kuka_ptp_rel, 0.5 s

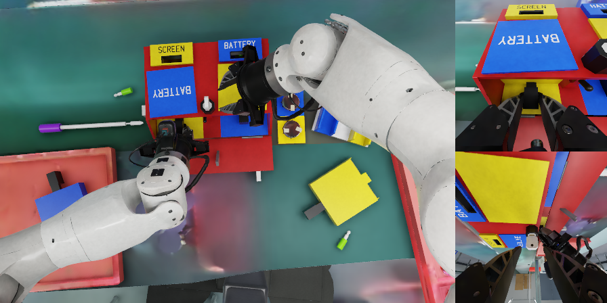R joints 24 -84 -67 -71 -78 14 -46, 474 50 183, -6 66 -75, -100 -9 0, 41. L joints 42 -39 -7 -114 -102 8 67, 428 157 58, 61 3 -79, 5 -100 0, 22. Camera 301 -1 868, 9 5 -99, 0 -100 -5

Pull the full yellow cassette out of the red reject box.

R: GRIP(41.5)
L: PTP_REL {A1 3.15, A2 2.76, A3 2.03, A4 -6.90, A5 3.20, A6 -3.87, A7 3.37}
L: GRIP(10.0)
